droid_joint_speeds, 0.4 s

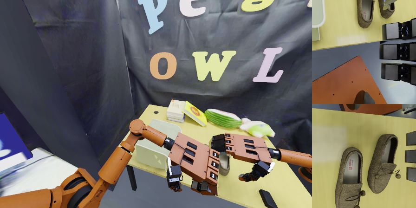R joints 111 -23 -111 -91 147 57 -93, 382 -392 165, -9 -21 -97, -96 -22 14, 98, tips -130 -35 144, -204 -148 123, -182 -179 120, -155 -205 107. L joints -122 -114 -65 74 -73 -90 -106, 281 -115 242, 13 26 -96, 35 -92 -20, 44, tips -134 60 129, -138 111 127, -113 136 127, -89 161 115. Torso joints 553. Base. Head 0 30. Camera 79 2 729, 86 0 -51, 0 -100 0

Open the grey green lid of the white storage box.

[0.00, 0.00, 0.00, 0.00, 0.00, 0.00, 0.00, 0.14, 0.000, 0.000, 0.000, 0.000, 0.000, 0.000, 0.000, 0.000, 0.000, 0.000, 0.000, 0.000, 0.00, 0.00, 0.00, 0.00, 0.00, 0.00, 0.00, 0.64, 0.000, 0.000, 0.000, 0.000, 0.000, 0.000, 0.000, 0.000, 0.000, 0.000, 0.000, 0.000, 0.000, 0.049, 0.002, 0.033, 0.00, 0.00]
